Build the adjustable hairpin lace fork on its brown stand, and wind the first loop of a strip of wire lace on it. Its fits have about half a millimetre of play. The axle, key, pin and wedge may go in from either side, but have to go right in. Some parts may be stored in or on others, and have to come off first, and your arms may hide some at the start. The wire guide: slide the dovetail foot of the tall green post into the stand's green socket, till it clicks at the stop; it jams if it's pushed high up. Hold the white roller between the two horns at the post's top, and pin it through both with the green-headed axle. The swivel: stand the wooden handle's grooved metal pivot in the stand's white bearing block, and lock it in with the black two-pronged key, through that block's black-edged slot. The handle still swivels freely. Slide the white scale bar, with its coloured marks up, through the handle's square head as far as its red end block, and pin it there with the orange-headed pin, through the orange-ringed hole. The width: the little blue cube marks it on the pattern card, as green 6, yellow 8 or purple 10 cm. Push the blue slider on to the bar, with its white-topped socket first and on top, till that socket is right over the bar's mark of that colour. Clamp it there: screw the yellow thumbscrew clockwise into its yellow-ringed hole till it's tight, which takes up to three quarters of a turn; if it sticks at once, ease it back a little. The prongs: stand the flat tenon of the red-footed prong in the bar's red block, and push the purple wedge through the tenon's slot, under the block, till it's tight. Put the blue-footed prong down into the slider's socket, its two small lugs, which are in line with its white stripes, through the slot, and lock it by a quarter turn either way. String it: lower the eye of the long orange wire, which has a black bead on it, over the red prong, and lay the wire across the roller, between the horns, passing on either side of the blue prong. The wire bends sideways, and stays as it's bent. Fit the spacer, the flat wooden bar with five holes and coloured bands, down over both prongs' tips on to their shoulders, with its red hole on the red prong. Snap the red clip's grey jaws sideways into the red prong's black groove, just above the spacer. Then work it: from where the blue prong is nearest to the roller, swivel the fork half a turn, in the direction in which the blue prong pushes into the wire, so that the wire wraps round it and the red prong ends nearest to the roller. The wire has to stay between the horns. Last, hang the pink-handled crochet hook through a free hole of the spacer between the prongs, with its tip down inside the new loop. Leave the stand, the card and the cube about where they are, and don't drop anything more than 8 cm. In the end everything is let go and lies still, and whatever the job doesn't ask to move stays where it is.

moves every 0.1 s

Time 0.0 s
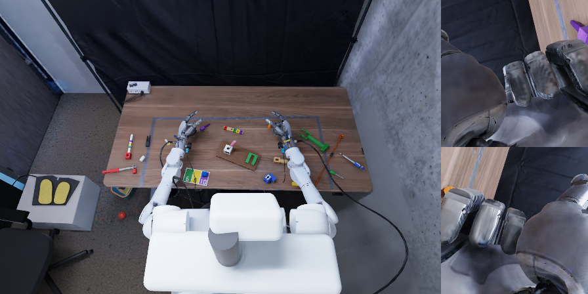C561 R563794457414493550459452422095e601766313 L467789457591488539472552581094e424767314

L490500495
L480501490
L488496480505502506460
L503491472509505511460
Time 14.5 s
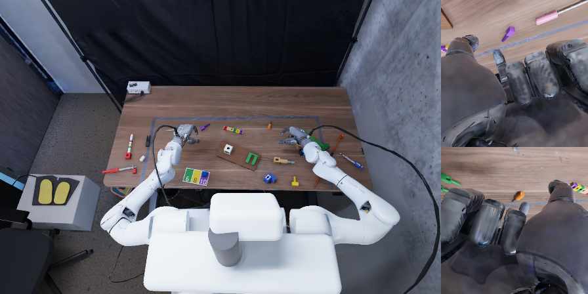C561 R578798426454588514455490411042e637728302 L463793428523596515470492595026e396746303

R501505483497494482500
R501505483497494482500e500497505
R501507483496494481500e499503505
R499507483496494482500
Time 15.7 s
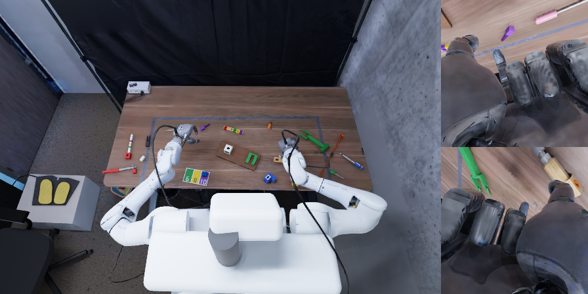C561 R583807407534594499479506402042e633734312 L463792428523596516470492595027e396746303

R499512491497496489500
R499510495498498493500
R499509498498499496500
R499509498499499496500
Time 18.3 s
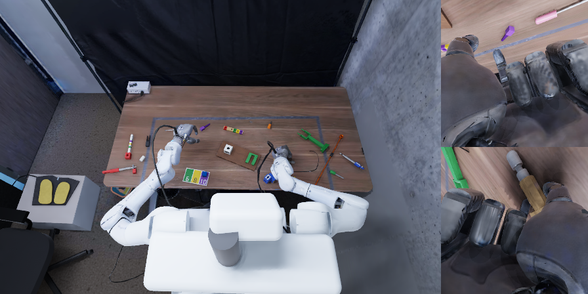C561 R582826406548587497485505401029e625746315 L463792428523596516470492595027e396746303

R500501500500500500473
R500501500500500500484
R500501499500500500484
R500500499500500500484
R500500500
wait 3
R498488500500500502490
R496477500501500504490
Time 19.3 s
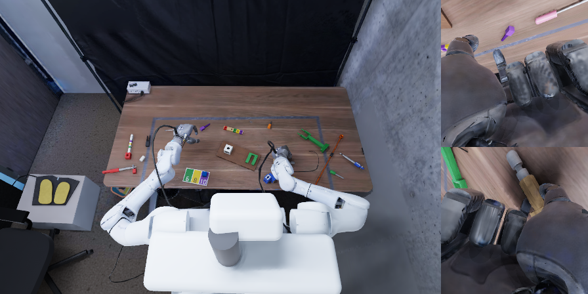C561 R582825405547588497485504401019e626745314 L463792428523596516470492595027e396746303

R488470506503501510490
R480471508503501516490
R475473509504500518490
R474475510505501517490
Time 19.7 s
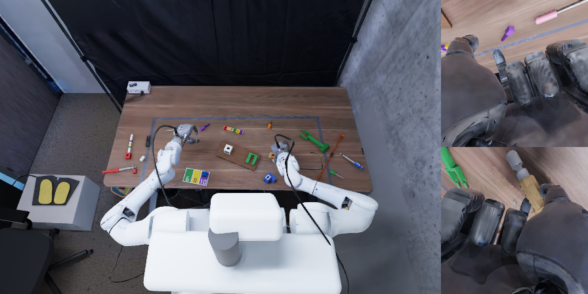C561 R573815407526596500483505402019e629740313 L463792428523596516470492595027e396746303

R472479509504501517490
R471481508504500517490
R471481509504501517490
R470483509504501518490
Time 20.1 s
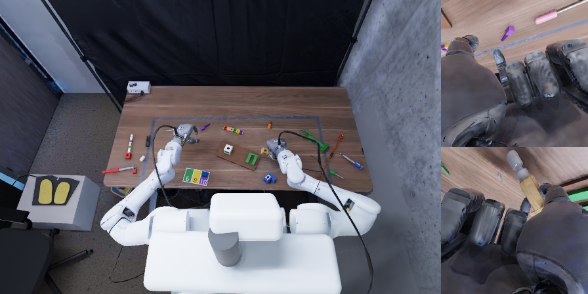C561 R560808410501600504481504402019e630740310 L463792428523596516470492595027e396746303

R469484509504500518490
R470485508503500517490
R470486509503501518490
R470487510504501518490
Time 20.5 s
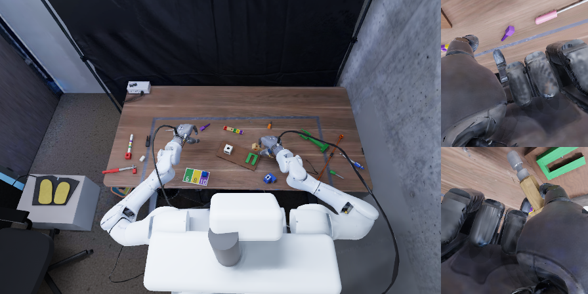C561 R547803413475597509480504402019e628744307 L463792428523596516470492595027e396746303

R470489509504501517490
R469490508503501518490
R469491508502501518490
R471492509503501517490
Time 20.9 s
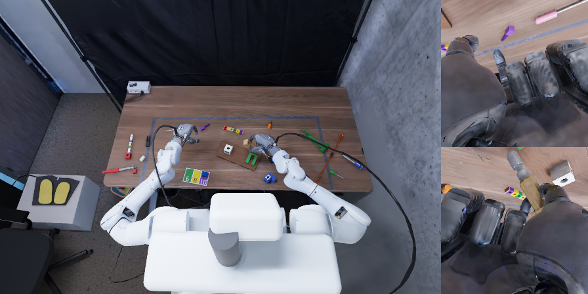C561 R535799416454588512478503402019e624750304 L463792428523596516470492595027e396746303

R469492509503501518490
R469494508502501518490
R469495508503501518490
R469496508503501517490
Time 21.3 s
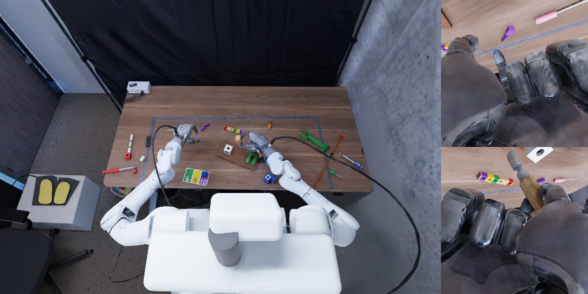C561 R520795420431571518477502403019e615759302 L463792428523596516470492595027e396746303

R481501504501501510490
R484503503500500508490
R482500505502500510490
R480500505502500510490
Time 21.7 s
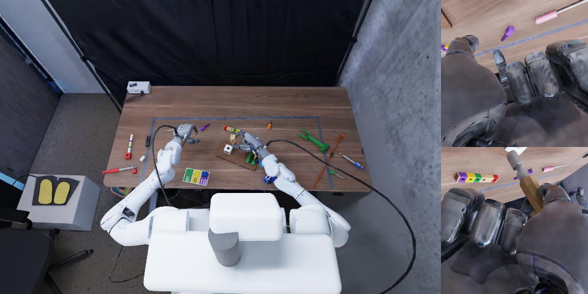C561 R512795421422560519476500403019e609764302 L463792428523596516470492595027e396746303

R486501504501500507490
R491503503500500505490
R493505503501501504490
R494506502501501504490
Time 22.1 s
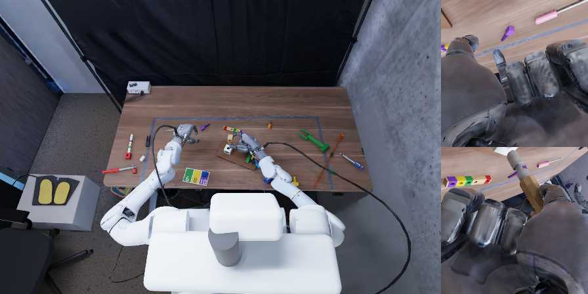C561 R508797422418554520476499403019e605766302 L463792428523596516470492595027e396746303

R494506501500500503490
R495506502500500503490
R495504503501500503490
R495504502501500503490
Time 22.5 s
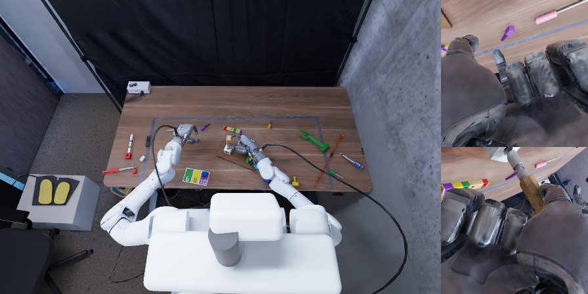C561 R506799423416551520476499403019e603767302 L463792428523596516470492595027e396746303

R497502502
hold
R500498502
R499497501
R499498501
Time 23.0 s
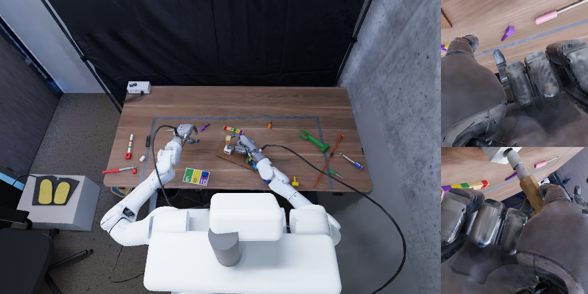C561 R506800423416549521476499403019e602768303 L463792428523596516470492595027e396746303

R500498501
hold
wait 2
R500501501499500499490
R500503503499501498490
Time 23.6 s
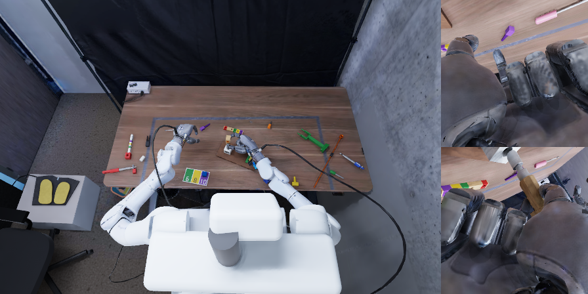C561 R506800423416550521475498403019e602768303 L463792428523596516470492595027e396746303

R500502502
hold
hold
hold
hold
